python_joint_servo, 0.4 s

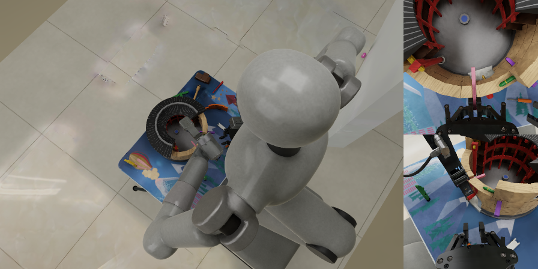R joints 9 54 -90 -92 30 -19 -15, 194 -84 84, 46 68 -57, 83 -56 0, 19. L joints -27 23 88 -98 -98 18 71, 240 17 82, 24 -5 -97, -19 -98 1, 5. Camera 14 285 1431, 19 -23 -95, -78 -63 0
right.servo_j([0.159, 0.942, -1.571, -1.613, 0.515, -0.328, -0.270])
right.gripper.move(0.019)
left.servo_j([-0.468, 0.407, 1.541, -1.710, -1.718, 0.311, 1.234])
left.gripper.move(0.005)

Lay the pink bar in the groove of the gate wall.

right.gripper.move(0.018)
left.servo_j([-0.469, 0.405, 1.541, -1.706, -1.718, 0.312, 1.235])
left.gripper.move(0.016)
